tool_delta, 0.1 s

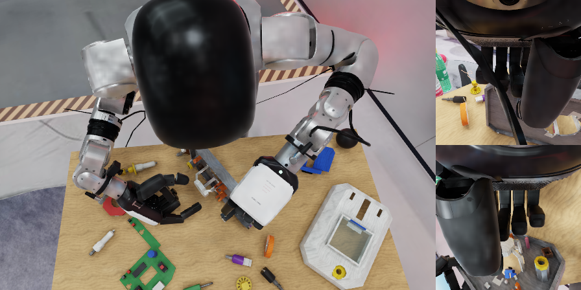R -64 627 148, 94 -18 30, 33 71 -62, 62, tips 7 75 203, -10 190 198, -14 78 131, -32 80 122, -51 87 115. L 50 592 128, -34 87 37, 72 -1 69, 3, tips -58 -109 197, -68 -151 184, -50 -79 119, -66 -79 108, -83 -84 96. Camera 895, 0 92 40, 100 0 0

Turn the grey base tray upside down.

R508498491500501500508t500500500i500499500r500500500 L500500500500500500497t500500500
